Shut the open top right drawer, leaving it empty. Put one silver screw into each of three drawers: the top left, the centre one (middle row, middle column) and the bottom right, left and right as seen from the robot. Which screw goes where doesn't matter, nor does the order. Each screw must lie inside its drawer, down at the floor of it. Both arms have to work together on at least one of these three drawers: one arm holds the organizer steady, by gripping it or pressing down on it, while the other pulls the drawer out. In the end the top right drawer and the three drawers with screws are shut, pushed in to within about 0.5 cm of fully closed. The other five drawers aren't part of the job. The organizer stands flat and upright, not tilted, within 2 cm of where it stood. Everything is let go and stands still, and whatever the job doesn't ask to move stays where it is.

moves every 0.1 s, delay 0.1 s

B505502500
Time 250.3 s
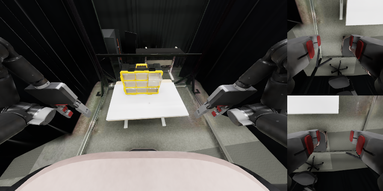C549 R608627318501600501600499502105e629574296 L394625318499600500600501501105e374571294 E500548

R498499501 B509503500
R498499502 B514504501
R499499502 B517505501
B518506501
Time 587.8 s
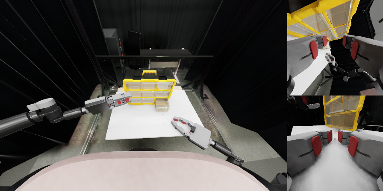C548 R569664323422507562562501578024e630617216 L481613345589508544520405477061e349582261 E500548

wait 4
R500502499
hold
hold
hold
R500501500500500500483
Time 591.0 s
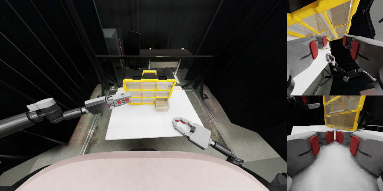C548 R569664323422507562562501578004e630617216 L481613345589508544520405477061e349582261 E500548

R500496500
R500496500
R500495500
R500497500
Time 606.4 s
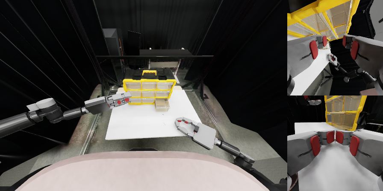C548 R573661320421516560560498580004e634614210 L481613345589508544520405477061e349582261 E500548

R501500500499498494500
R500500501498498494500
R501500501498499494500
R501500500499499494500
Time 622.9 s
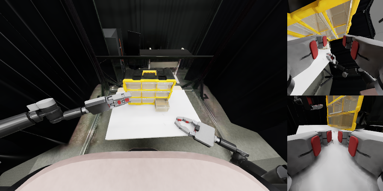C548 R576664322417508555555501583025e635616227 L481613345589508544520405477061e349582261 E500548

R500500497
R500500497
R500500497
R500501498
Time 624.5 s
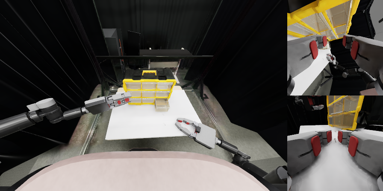C548 R577664320417507555555502583025e635616225 L481613345589508544520405477061e349582261 E500548

hold
hold
R500501500500500500485
R500501500500500500485
R500500500
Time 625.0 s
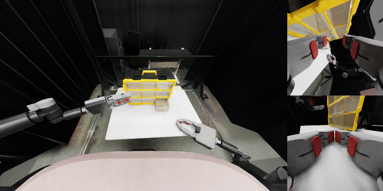C548 R576664319417507555555502583010e635616225 L481613345589508544520405477061e349582261 E500548

R500500500
R500502500
hold
hold
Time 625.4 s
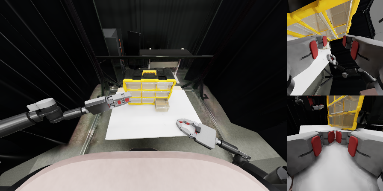C548 R577664319417508555555502583009e635616225 L481613345589508544520405477061e349582261 E500548

hold
R500499500
R500497500
R500497500
R500497500
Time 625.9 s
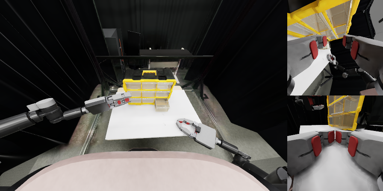C548 R576664319417508555555501583009e635616224 L481613345589508544520405477061e349582261 E500548

R496498502500501500500
R491499504500503500500
R489500505500504500500
R490500504500504500500
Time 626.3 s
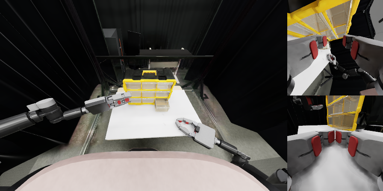C548 R574663321418508557557501582010e633617221 L481613345589508544520405477061e349582261 E500548

R494500502
R494500502500502500500
R493501504
R493500503500502501500
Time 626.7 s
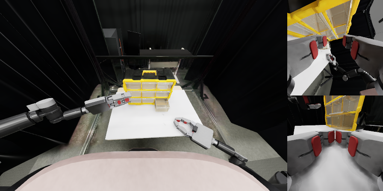C548 R571663322421508560561501580010e628618217 L481613345589508544520405477061e349582261 E500548

R494500503500502500500
R494500503500502500500
R494501502500502500500
R495501502
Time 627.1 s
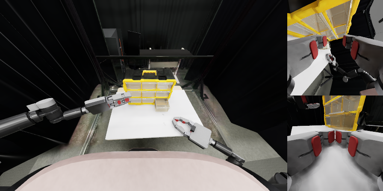C548 R569663324422508563563501578010e625619215 L481613345589508544520405477061e349582261 E500548

R496500502500502500500
R496500502
R496500501
R496500501500501501500
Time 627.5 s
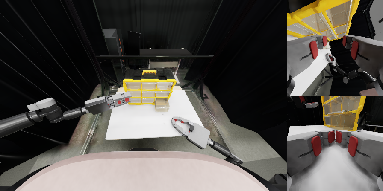C548 R567663324424508564565500576010e623619213 L481613345589508544520405477061e349582261 E500548

R497501501
R497500502500502500500
R498500501
R498501500
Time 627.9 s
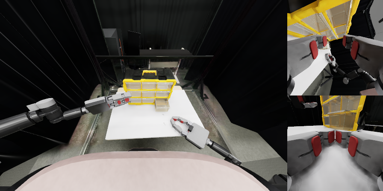C548 R565663325425508566566501575010e621619212 L481613345589508544520405477061e349582261 E500548

R498501501
R498501501
R498501501
R498501501500501500500
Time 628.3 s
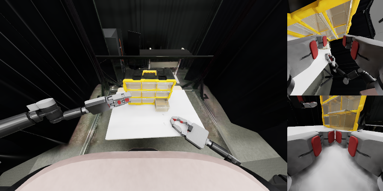C548 R565663325425508566566501575010e620620212 L481613345589508544520405477061e349582261 E500548

R498501501
hold
R499501500
R500502500
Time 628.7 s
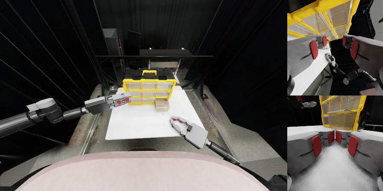C548 R564663326426508567567502574010e619620211 L481613345589508544520405477061e349582261 E500548

R500502500
R500502500
R500503500
R500502500
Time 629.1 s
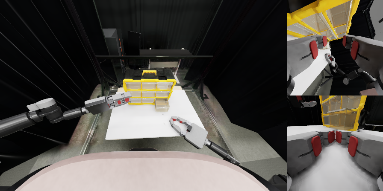C548 R564664326426508567567501574010e619620212 L481613345589508544520405477061e349582261 E500548

hold
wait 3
R500501500500501500513
R500501500500501500513
hold
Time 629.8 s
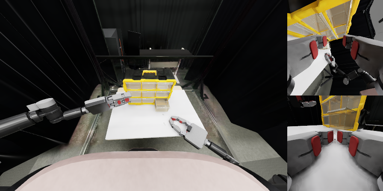C548 R564664326426508567568501574019e619620212 L481613345589508544520405477061e349582261 E500548

hold
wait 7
R500502500
R500502500
R499501500
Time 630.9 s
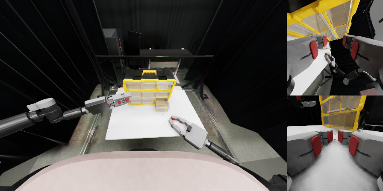C548 R564664326426507567568501574021e618620212 L481613345589508544520405477061e349582261 E500548

R500501500500500500491
R500501500500500500491
hold
hold
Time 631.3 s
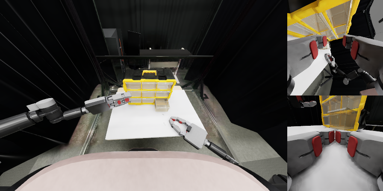C548 R564664326426507567567501574012e618620212 L481613345589508544520405477061e349582261 E500548

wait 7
R500501500500500500510
R500501500500500500510
hold
hold
hold
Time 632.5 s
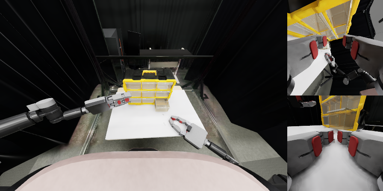C548 R564664326427507568568501574020e618620212 L481613345589508544520405477061e349582261 E500548

hold
R500499500
R500497500
R499498501
hold
R499500502
